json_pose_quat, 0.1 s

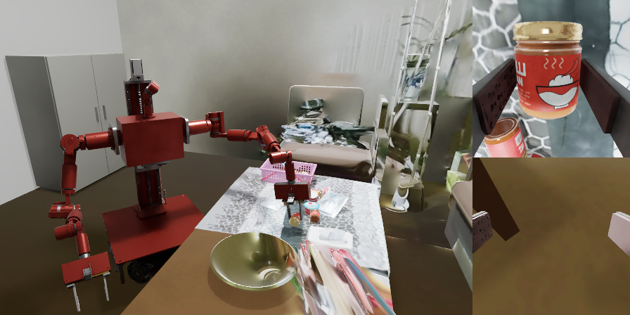R 611 -405 -67, 74 0 -67, -1 -100 0, 94. L 669 503 69, 23 4 -97, -79 -58 -21, 49. Base. Head 74 42. Camera 1667 -376 847, -82 46 -34, 49 87 0
{"right": {"position": [0.611, -0.405, -0.067], "rotation": [0.001, -0.914, 0.003, -0.405], "gripper": 0.094}, "left": {"position": [0.669, 0.503, 0.069], "rotation": [0.068, -0.885, 0.451, -0.093], "gripper": 0.049}, "base": [0.000, 0.000, 0.000], "head": [1.285, 0.732]}

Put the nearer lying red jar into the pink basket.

{"right": {"rotation": [0.001, -0.914, 0.004, -0.406]}, "left": {"position": [0.669, 0.503, 0.080], "gripper": 0.006}, "head": [1.284, 0.732]}
